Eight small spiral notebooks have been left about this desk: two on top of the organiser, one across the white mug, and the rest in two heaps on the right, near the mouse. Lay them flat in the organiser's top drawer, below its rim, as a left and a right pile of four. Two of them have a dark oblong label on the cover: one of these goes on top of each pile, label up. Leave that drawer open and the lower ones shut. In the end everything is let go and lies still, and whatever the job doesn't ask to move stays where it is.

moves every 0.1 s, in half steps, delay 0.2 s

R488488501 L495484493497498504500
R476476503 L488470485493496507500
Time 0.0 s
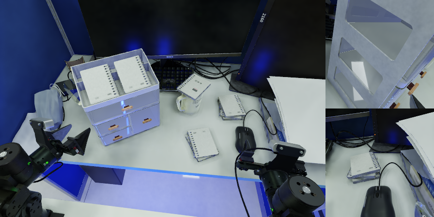C552 R569624314511519598599509487089 L435622331548519586585465460089

R450460500498500500500 L477440475484486516500
R429452498494500499500 L470428465477480525500
R407454493488502497500 L459422463470472534500
R392458491484504498500 L453430463463468541500
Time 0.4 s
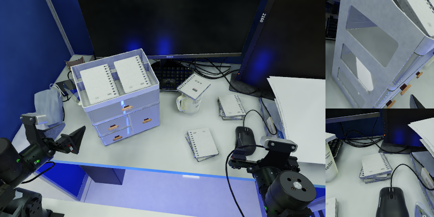C552 R560620314506522597599509492089 L433613327544527586588467465089

R386456490482504498500 L447430464461464543500
R384452492480504500500 L441430463465460543500
R382456490478502501500 L442438467470468532500
R380460488478498501500 L444444470474478521500
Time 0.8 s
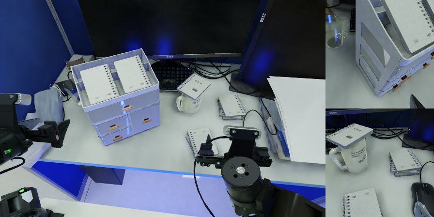C552 R535612313502535594600504497089 L429596318524554581597484482089

R380462488478496499500 L459456477477492509500
R378462489478496499500 L472470481480502504500
R388468487480496498500 L486486488488506503500
R398470488484496498500 L495498495495506505500
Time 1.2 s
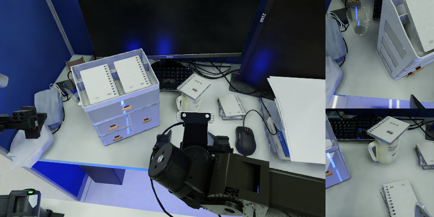C552 R509603311499549587600502500089 L421585313510568572599491494089

R428476490490498497500 L498504498499502506500
R451484492494498497500
R481490494 L494500501
R496494497 L490498503502496504500
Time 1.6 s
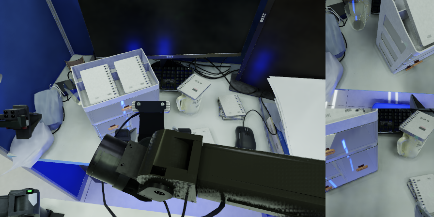C552 R490598309497557582600501503089 L420584311512571569599491491089

R504496498 L494498503
R502496500
R504496500
R504496498
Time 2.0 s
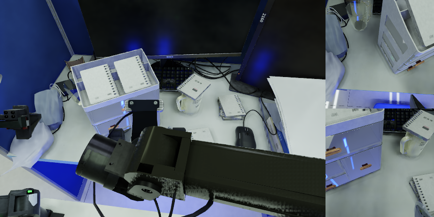C552 R488598309497558581600501503089 L420584311511571570599492493089

R502496500
R502496500
hold
hold
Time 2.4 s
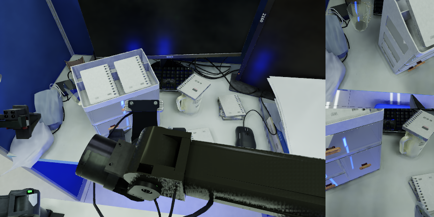C552 R488598309497558581600500503089 L419584311510571570599493493089

hold
R492502513500496500471
R483506524500492500471
R461516545500476500484
R447524561500464500500
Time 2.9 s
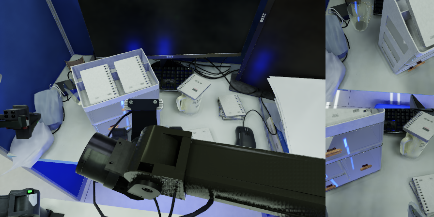C552 R488598310497558581600500504069 L420584311510571570599493493089

R430524573500450502500
R423522578500442502500
R424528576500450502500
R432538571502460502500
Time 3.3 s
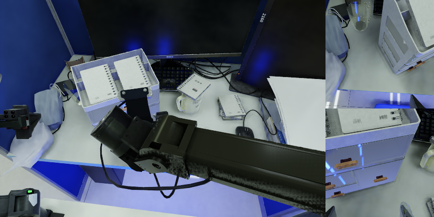C552 R480603322480559578597501524060 L420584311510571570599493493089

R454534550502476502500
R468520534502488504500
R478508519500494504500
R484504514
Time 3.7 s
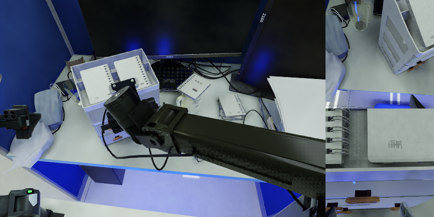C552 R472610333466560573591500542060 L420584311510571570599493493089

R489498507502496504461
R490496503502496502461
R492498503500496502476
R497498504500500502487
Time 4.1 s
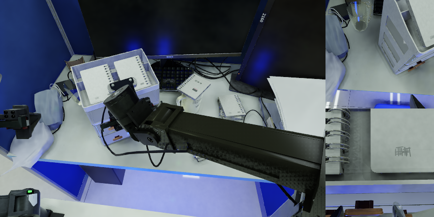C552 R470611335464560572590501544041 L420584311510571570599493493089

R497498504502498502487
R497498504502498502487
R499498494
R504498483
R514500466
R522500449
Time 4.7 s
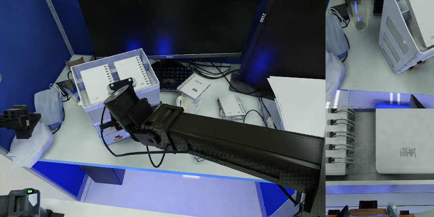C552 R470611334463559572590501544036 L420584311510571570599493493089

R530500432
R535500421
R536500415
R536500415
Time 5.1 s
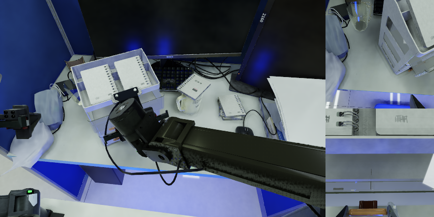C552 R475611325463558572589501545036 L420584311510571570599493493089

R531500426
R527500438
R519498453
R514498466
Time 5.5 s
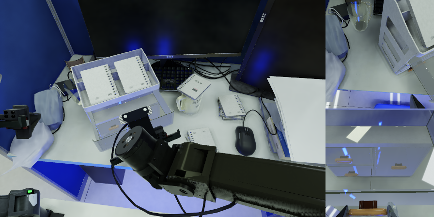C552 R481611310463558572590501545036 L419584311510571570599493493089

R508498481500500500514
R505498489500500500513
R503498494500500500509
R506502497
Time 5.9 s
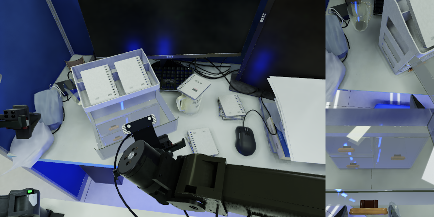C552 R483611305463558572589501545042 L419584311510571570599493493089

R506502497
R504502498
R508494487500502498540 L511502509500498502500
R515484474500502498540 L522504519500496502500
R523480471498502500526 L545504539500488502500
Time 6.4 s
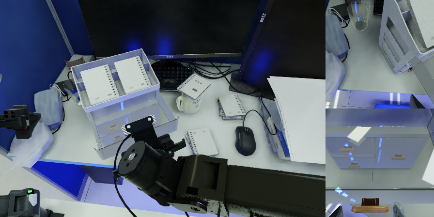C552 R483610304463558572589501545054 L420584312510571570600493493089

R527480477496504500507 L565506551500484502500
R538504497492506497500 L585510566500474502500
R546526515489506495500 L590506578504462502500
R570552530479510494500 L592506582506456501500
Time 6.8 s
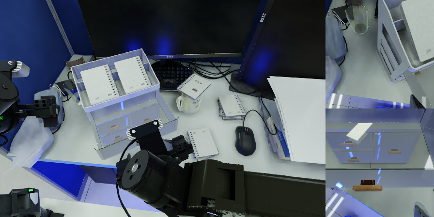C552 R487607300464559572590501544087 L429585319500572570600497502089

R587566536471510491500 L588506582506454501500
R599574538465512490500 L575502572506462501500
R601578536460514489500 L562504559504470502500
R598584541460514489500 L539500542504480502500
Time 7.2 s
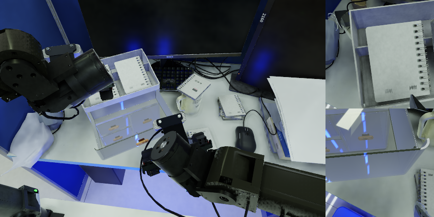C552 R503616307473570567594503534087 L448587334480570568596501527089

R594586545460512489500 L523500527502486502500
R580582543465508492500 L508496513502494502500
R567574540471506495500 L498496504
R544556533482502498500 L494496501
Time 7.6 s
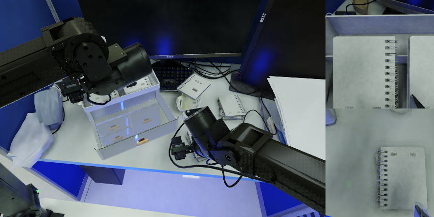C552 R523631317487586550598503520087 L457588342471569566592502539089

R529540525490500501500 L494496499
R510520513 L494496499
R498508504 L494496499
R494502499 L496496498
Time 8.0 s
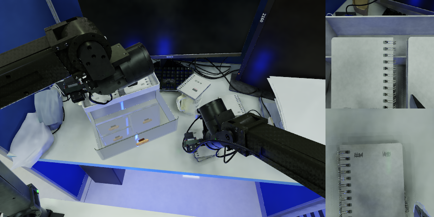C552 R532640323491591540599502516087 L457588342470569567592502539089

R496502498 L496498500
R496502498
R496502498
hold
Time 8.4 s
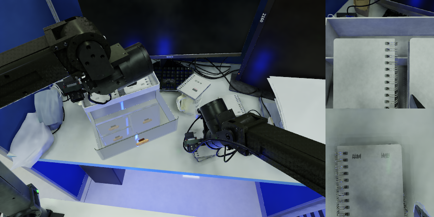C552 R532641323491591540599503516087 L456588342470568567592502539089

hold
hold
hold
L495508505
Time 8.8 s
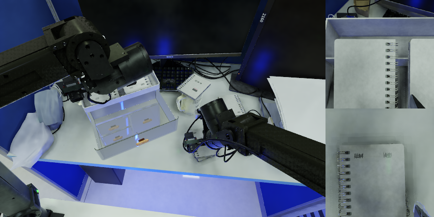C552 R532641323490591540598504517087 L456588342470568567592502539089

L489516507
L489518511
L491518511
L495516513
L498516514
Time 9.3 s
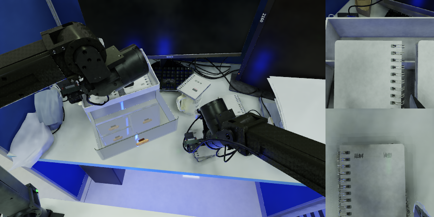C552 R532641323489591540598504517087 L454591344469568567592502540089

L499514512
L499512510
L499512508
L501512508
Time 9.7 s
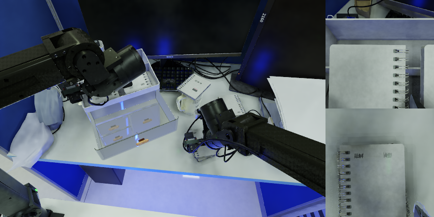C552 R532641323489591540598504517087 L452593346469567567592502540089

L503510506
L504508503
L504506500498500496482
L504506500498500496482
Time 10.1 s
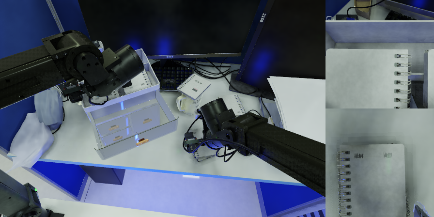C552 R532641323489591540598504517087 L451594348469567567592502540089

L504504498496500497490
L504504498496502497491
L506504497496502497491
L504488502
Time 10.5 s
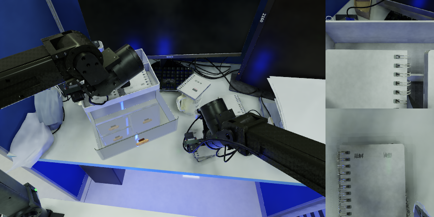C552 R532641323489591540598504517087 L451595348469567567592502540081

L502470504
L499452506
L499448506
L515470494494502499490
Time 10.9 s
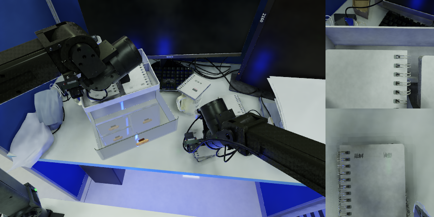C552 R532641323489591540598504517087 L452591349471569567592500540081

L532494482491502495490
L562520462482502486490
L583530450477502479490
L605534437474506469490
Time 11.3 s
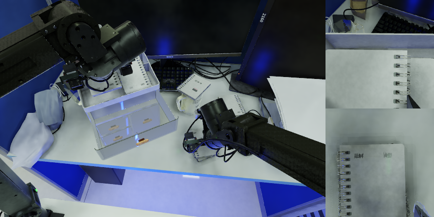C552 R532641323489591540598504517087 L457586347474572564592499539081

L616530430471508461490
L605528437474504465490
L588528447477502475490
L557530471484500488490
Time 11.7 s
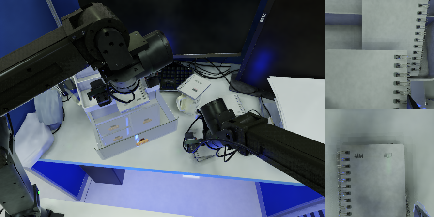C552 R532641323489591540598504517087 L477591336492585552592486536081

L535528488489498495490
L516516500496496498490
L508506501
hold
